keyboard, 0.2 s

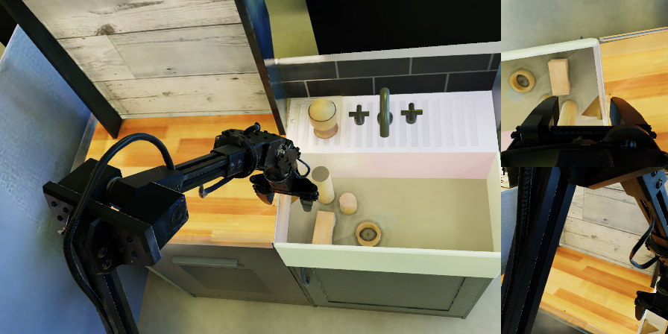R -107 667 314, -1 100 2, -96 -2 28, 55. Camera 803, -21 85 48, 97 24 0

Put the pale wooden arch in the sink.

> a5 r2 w1
